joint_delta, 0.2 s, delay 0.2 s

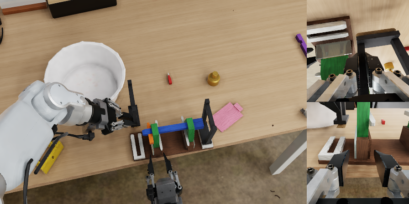R joints -54 75 -32 106 21 -9 67, 496 -11 23, 98 -7 -18, -7 -100 0, 37. L joints -48 -69 118 -66 95 13 -48, 597 31 67, 3 -66 -75, 99 -7 10, 11. Camera 181 80 1010, 44 -11 -89, -24 -97 0

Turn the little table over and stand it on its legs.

R529509518465516508478501 L524496500521501509497489
